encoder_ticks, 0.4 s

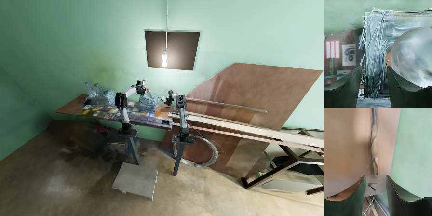R joints 21 127 102 -34 -17 -73, 502 -96 74, 35 46 -82, 91 5 41, 31. L joints -12 93 86 -32 -11 5, 447 251 245, 79 3 -61, -11 -97 -20, 39. Camera -632 -168 934, 77 11 -63, 14 -99 0
2291,3493,3214,1657,1850,1221,31,1909,3102,3026,1687,1920,2109,39

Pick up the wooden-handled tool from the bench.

2284,3520,3205,1690,1843,1208,30,1909,3102,3026,1687,1920,2109,17
